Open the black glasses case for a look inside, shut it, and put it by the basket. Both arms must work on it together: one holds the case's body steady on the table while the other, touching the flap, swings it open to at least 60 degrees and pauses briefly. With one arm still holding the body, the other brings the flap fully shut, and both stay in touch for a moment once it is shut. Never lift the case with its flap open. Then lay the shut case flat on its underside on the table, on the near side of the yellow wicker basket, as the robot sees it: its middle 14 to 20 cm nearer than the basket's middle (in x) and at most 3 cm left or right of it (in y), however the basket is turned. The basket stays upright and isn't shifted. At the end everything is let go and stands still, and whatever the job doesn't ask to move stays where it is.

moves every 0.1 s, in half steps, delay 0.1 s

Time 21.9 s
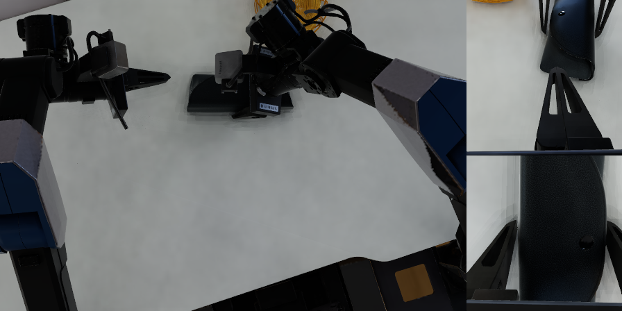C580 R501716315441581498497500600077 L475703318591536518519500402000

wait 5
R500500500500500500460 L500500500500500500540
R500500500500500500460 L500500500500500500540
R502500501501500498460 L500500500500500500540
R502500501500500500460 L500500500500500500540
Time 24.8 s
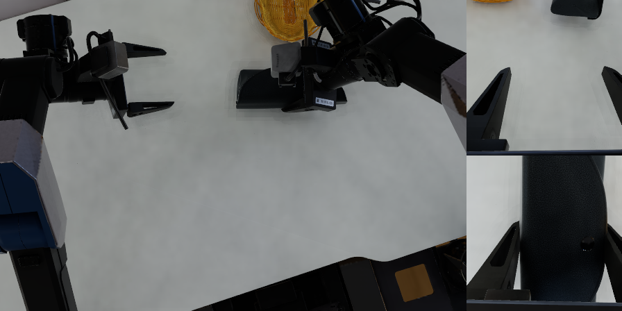C580 R523708315442582497496501600067 L475703318591536518519500402084

R537512504
R542520501
R536516506
R528510505
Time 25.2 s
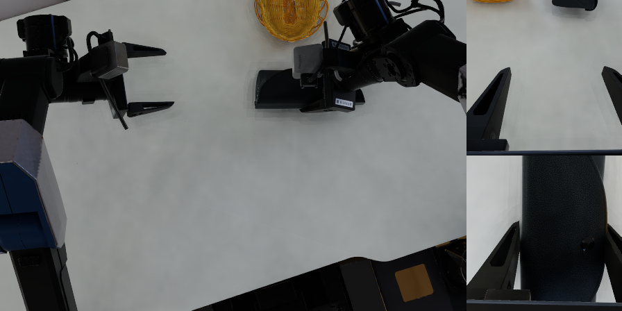C580 R531711316442581497496501600067 L475703318591536518519500402084

R522506505
R516504503
R508506502
R504510501
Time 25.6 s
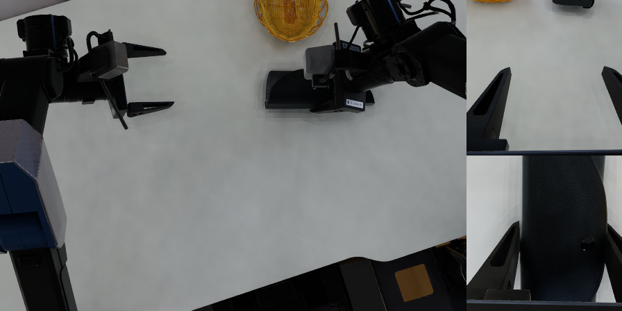C580 R534712316442581497497501600067 L475703318591536518519500402084

R504512501
R506514502
R503514503
R501510503
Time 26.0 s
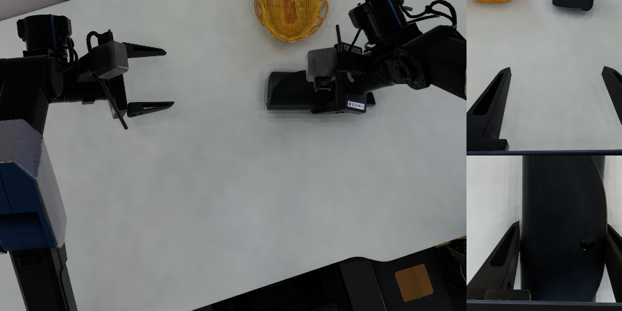C580 R535714316441581498497500600067 L475703318591536518519500402084

R501504503
hold
hold
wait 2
R500500500500500500518
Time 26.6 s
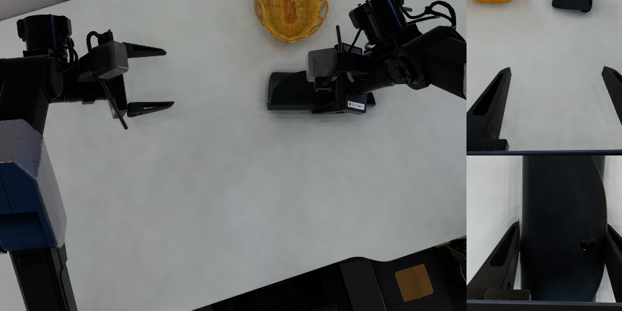C580 R535715316441581498497500600067 L475703318591536518519500402084

R500500500500500500518
R500500500500500500516
hold
hold
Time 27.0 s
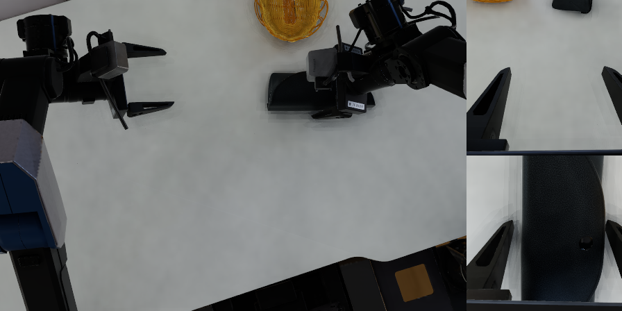C580 R535715316441581498497500600083 L475703318591536518519500402084

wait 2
R502478501
R504458501
R516436503
R526424504
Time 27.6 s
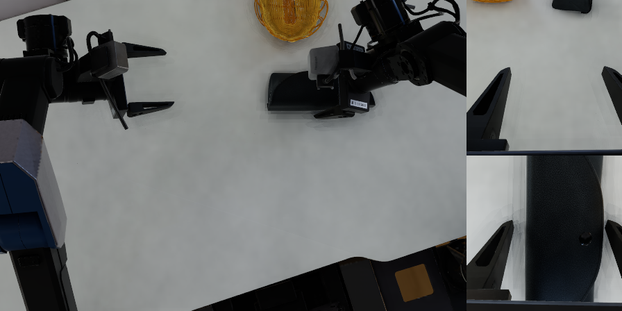C580 R536711316442581496496502600084 L475703318591536518519500402084

R535420503
R537420504
R524448504
R510476503
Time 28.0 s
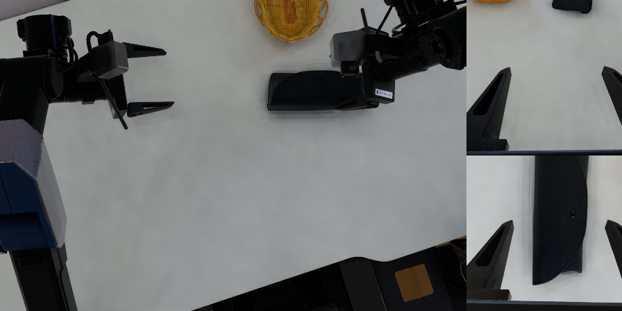C580 R542698317442581497496501600084 L475703318591536518519500402084

R501494498
R499500496
hold
hold
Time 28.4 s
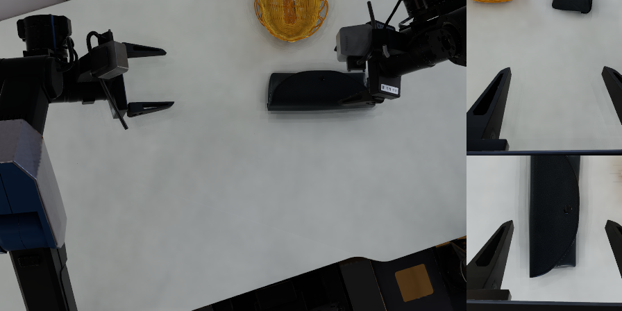C580 R542696317441581499497499600084 L475703318591536518519500402084

hold
hold
hold
hold
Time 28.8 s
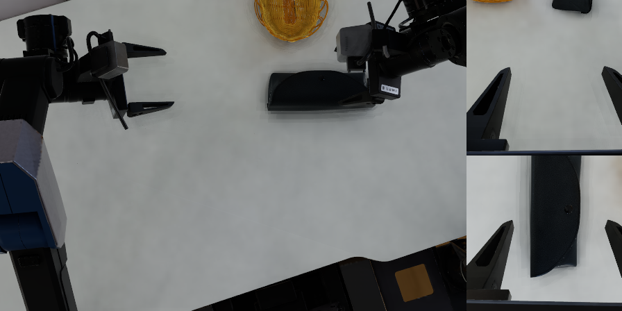C580 R542696317441581498497500600084 L475703318591536518519500402084

hold
hold
hold
hold
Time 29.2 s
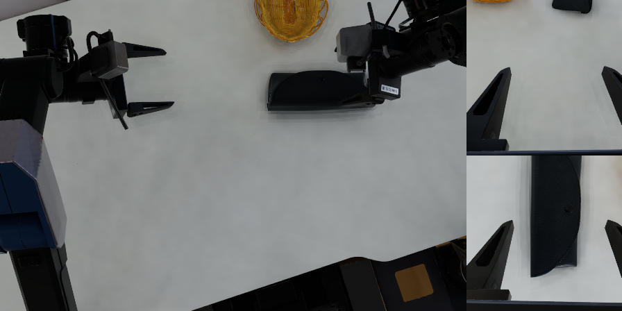C580 R542696317441581498497500600084 L475703318591536518519500402084

hold
hold
hold
hold
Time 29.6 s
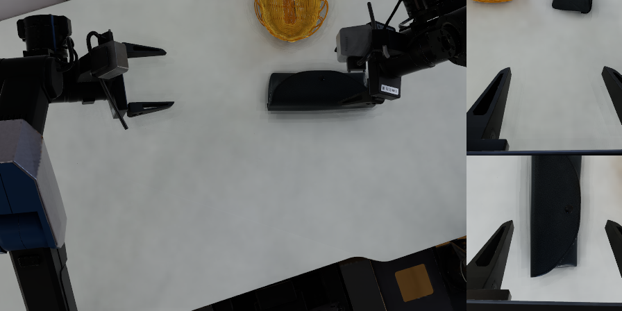C580 R542696317441581498497500600084 L475703318591536518519500402084

done
